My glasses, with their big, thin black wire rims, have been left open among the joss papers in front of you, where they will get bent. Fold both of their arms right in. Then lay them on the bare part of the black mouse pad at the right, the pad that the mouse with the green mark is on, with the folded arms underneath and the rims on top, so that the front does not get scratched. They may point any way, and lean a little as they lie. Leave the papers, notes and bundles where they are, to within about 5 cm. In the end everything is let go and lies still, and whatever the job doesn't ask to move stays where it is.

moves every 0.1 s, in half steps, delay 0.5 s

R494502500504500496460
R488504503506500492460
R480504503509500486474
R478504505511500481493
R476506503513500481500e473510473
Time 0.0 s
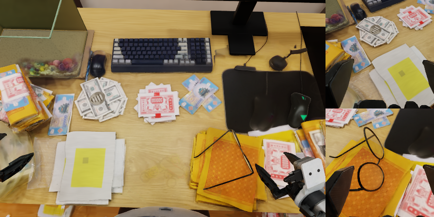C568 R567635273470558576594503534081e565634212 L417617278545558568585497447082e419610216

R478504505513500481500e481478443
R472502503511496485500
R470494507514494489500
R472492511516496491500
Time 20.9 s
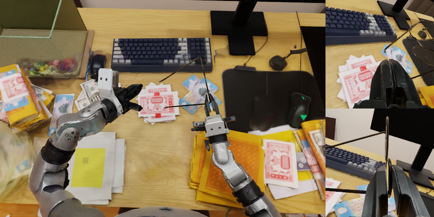C568 R532637320484486598595471511005e562640236 L484630324558538572580456459000e431627260

R490496502506496502495 L518496503e522516509
R492496502 L516496503e524518509
R494498502 L514498501
R496498502 L508498504
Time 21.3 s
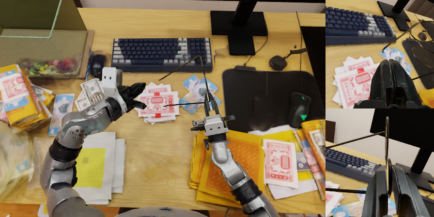C568 R531637321484483597595471511005e561641236 L485630325558538572580454461000e435630262

R498498502504500500495 L514496503
L516494503504502498500
R500498502 L516496501
L518496501
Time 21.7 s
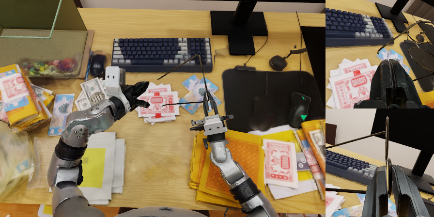C568 R530636321483481597595471511005e560641237 L487630326558537573579453461000e437632263

R500498502504500502495 L518498501e524512507
R500498504 L520496501502502498500e526514509
L514494503
L508494504
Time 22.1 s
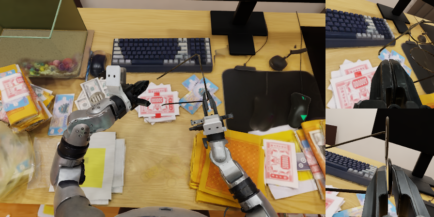C568 R530636322483480596595471511005e560642237 L488631327557536574580454461000e439633264

L510494500
L512492497
L512492497
L512492497
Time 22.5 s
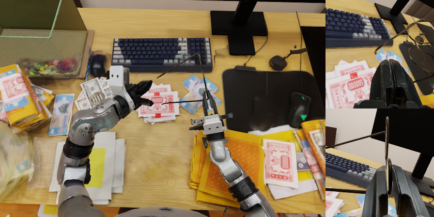C568 R530636322483478596595471510005e559642238 L490631327558536573579452461000e442635264

L510496496
L506498496
L506498498
hold
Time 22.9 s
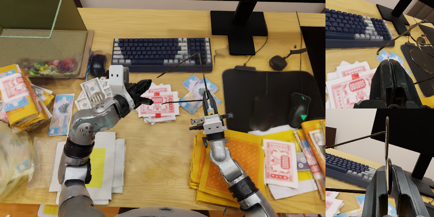C568 R530636322483478596595471510005e559642238 L490631328557536574579452462000e442635265

hold
hold
hold
L513500519498498500500
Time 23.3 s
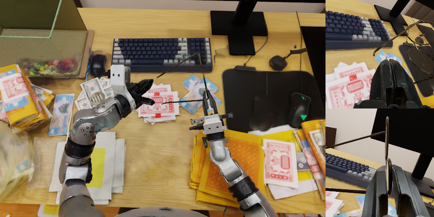C568 R530636322483478596595471510005e559642238 L491630328558535574579453461000e442635265

L526502541498494500500
L537506560496492502500
L537512568494490502500
L535516564492490504500
L531524565494492502500
L533530567496494502500
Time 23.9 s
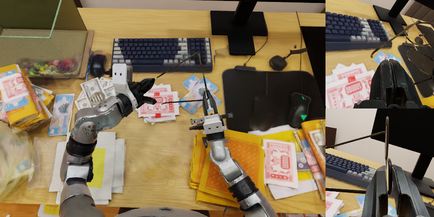C568 R530636322483478596595471510005e559642238 L493630329558535574579453460000e444634267

L529530559498494502500
L537532524490494502500
L552534490482496501500
L543524482482496499500
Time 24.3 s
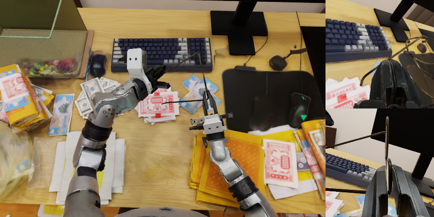C568 R530636322483478596595471510005e559642238 L501630340555537575580453464000e453629274

L547516474480496497500
L553510468476496497500
L547506472482498497500
L541502478482498499500
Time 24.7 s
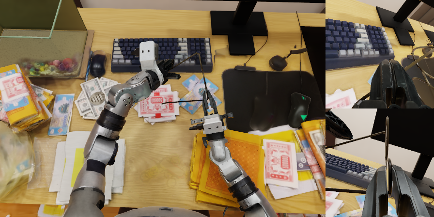C568 R530636322483478596595471510005e559642238 L508635347553541575582452469000e460626277

L543502482482496499500
L519492469484500495500
L480486461490504492500
L459478446498510490500
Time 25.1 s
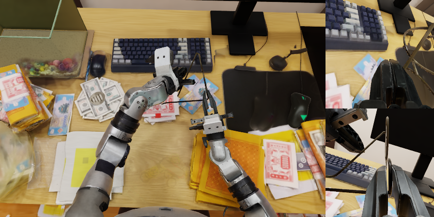C568 R530636322483478596595471510005e559642238 L517639342552549570582447476000e467626277

L457478436499514488500e471552473
L465480442499514488500e481544473
L465500446499514486500
L469524445497516484500
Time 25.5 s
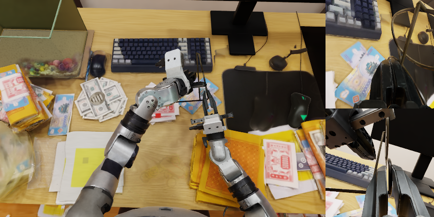C568 R530636322483478596595471510005e559642238 L522639337552556565581444483000e471626276

L471536445497516484500
L475536445497516484500
L477538443497518484500e482540451
L479538447497516484500e486536453
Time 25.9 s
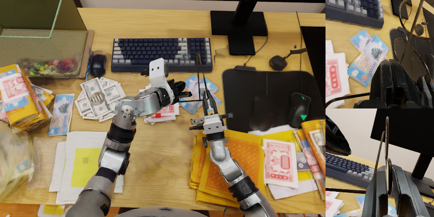C568 R530636322483478596595471510005e559642238 L514638328559554561576438481000e466635271

L507542478500512490500
L538550502500508496500
L543550516
R494492496 L534516538498496510500
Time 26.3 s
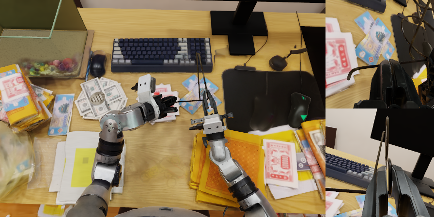C568 R530636322483478596595471510005e559642238 L507646319567551554569431478000e460642264

R492490496504496502494 L527480557503494516500
R492492496504496502493 L525458569503488518500
R490496496 L527456565503486518500
R492498498 L535462554501486518500
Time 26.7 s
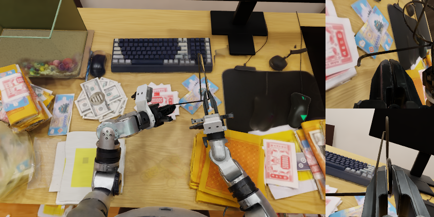C568 R531637323485479597595471509006e559642238 L509652316574545550562426475000e460645260

R492498498 L542468546501484520500
R498496500 L546480534501484522500
R502496500 L545486528503482522500
R516518507494508496495 L527490517503488514500
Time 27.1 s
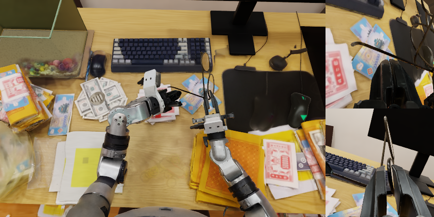C568 R531636322485478596595471508007e559642238 L513646328567548557569432476000e465639268

R514518507494506496495 L508498510502494508500
R508516504494504496495 L492490492
R504508502 L485482485
L481476479
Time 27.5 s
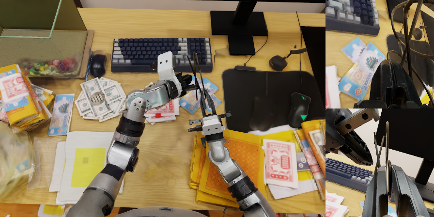C568 R528633321480474594595473512005e559642238 L521638336556553563578441480000e473629274

L487484487
L489488486
L489490488
L487490489
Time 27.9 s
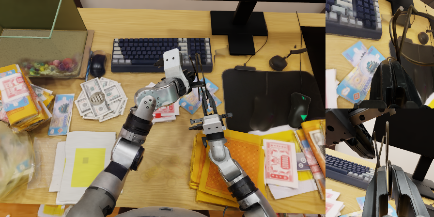C568 R530636322482477596595471511005e559642238 L522638337551556566582445484000e476627275

L490492490
L492492490
L494494490
L494494490
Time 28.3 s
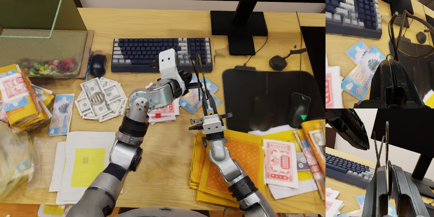C568 R530636322483477596595471510005e559642238 L519635335551555566582445483000e474628274

L494496490
L496496492
L500498496
hold
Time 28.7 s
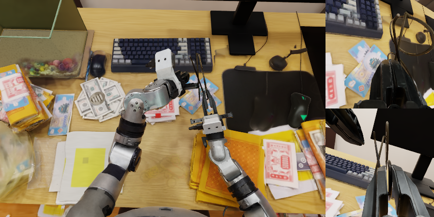C568 R530636322483477596595471510005e559642238 L517633334551555566581444483000e474629274

hold
hold
hold
L502500496
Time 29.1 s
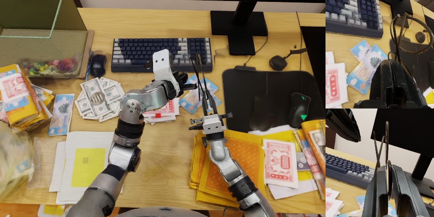C568 R530636322483477596595471510005e559642238 L515633333551555566581444483000e473630274

L502502498
L502500498
hold
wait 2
R512502501496500498495
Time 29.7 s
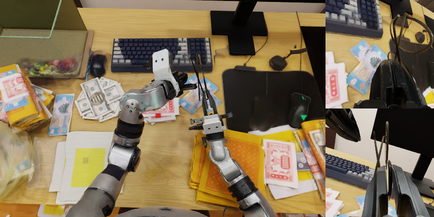C568 R530636322483477596595471510005e559642238 L515632333552555566581444483000e473629274

R524502503492502496495
R534504504488504497495
R536502506488504497495
R526502505490502498495
R526502505490502498495
R530504505490504496495
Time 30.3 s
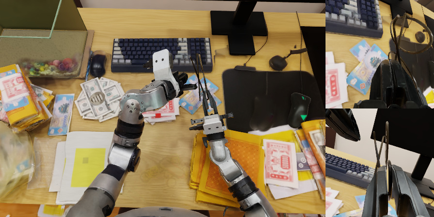C568 R531636322482478596595470510005e560642238 L515632332551555566581445483000e473630274

R536504506488504495495
R536504506488504497495
R538504506488504497495
R538504504488504497495
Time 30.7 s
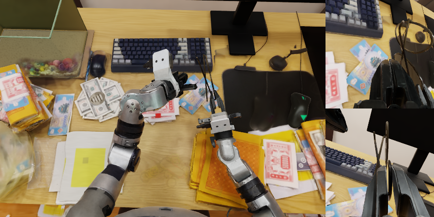C568 R536637322483485597594468511005e563639237 L515632332551555566581445483000e473630274

R538504504488504497495
R538502506488504497495
R538502506488506497495
R540504506488506497495e508492496
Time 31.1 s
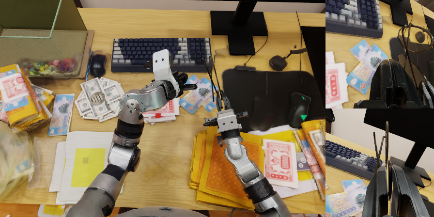C568 R541638323484492598593466512005e566636236 L515632332551555566581445483000e473630274

R540504506488506497495e506494496
R542502506490506496495
R542504506488504495495
R544506506488506495495
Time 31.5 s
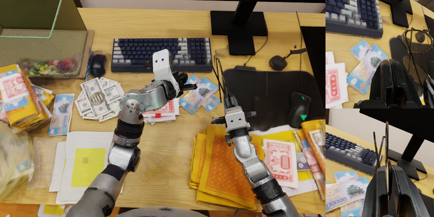C568 R547639324486500599593464513005e569633235 L515632332551555566581445483000e473630274

R532504504492506498495
R532502504492506498495
R536502504492504496495
R542504506490504494495
